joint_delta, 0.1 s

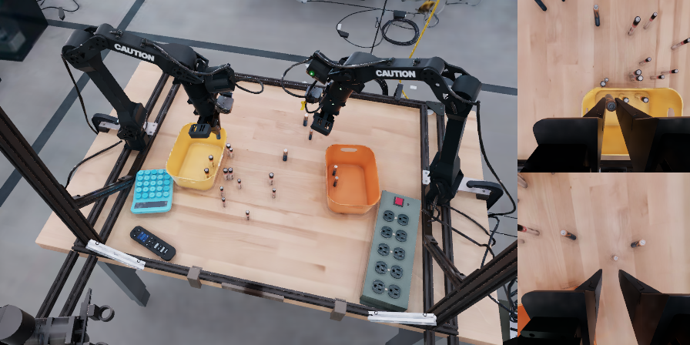R joints -22 104 79 -50 -3 -12, 133 -91 102, 4 27 -96, 99 -15 0, 24. L joints 6 75 57 -57 1 5, 21 195 130, 1 -26 -97, -100 0 -1, 13. Camera -666 -84 993, 54 12 -83, 22 -98 0

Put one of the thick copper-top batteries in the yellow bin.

R486544509537503506501 L486469426545498492487
